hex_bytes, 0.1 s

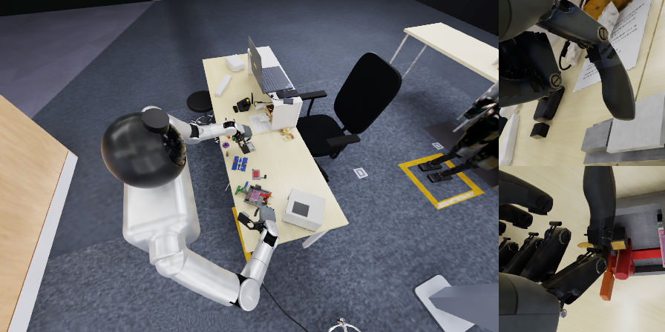R 34 1010 334, -34 94 2, 6 0 100, 35, tips 22 90 50, 6 150 132, -22 87 78, -43 102 82, -63 120 75. L -43 998 873, -36 90 24, -87 -23 -44, 62, tips 20 -57 57, 17 -157 141, -18 -101 59, -38 -117 63, -56 -130 67. Camera 1081, 0 83 56, 100 0 0

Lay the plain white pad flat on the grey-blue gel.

8008008008008008009C88008008008008008008008008008008008008008008007EB7F980F7FB8007F5522800800800800800800800800800800800800800800800
